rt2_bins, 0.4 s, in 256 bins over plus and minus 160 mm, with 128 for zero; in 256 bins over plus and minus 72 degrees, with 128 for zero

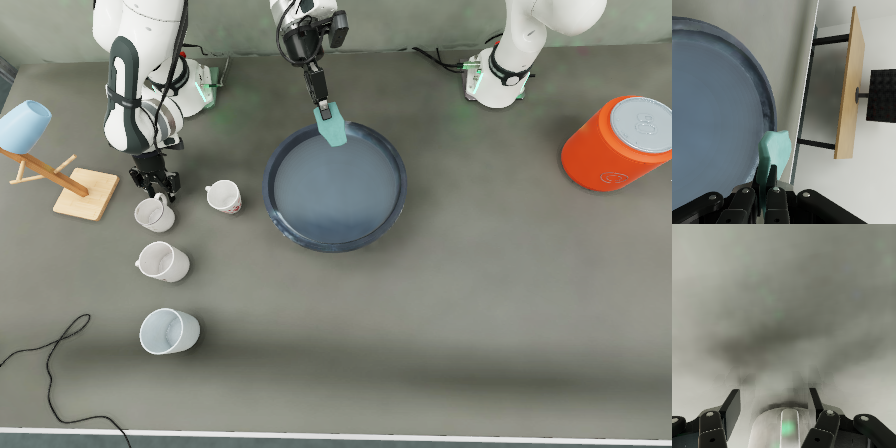R 374 -541 18, 48 -10 -87, 17 99 -2, 61. L 320 -15 323, 80 29 -53, 50 18 85, 7. Camera 799 40 936, -34 -5 -94, 0 100 -5

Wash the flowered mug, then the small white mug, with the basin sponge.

0 129 129 128 128 128 128 94 128 128 128 128 128 128 255
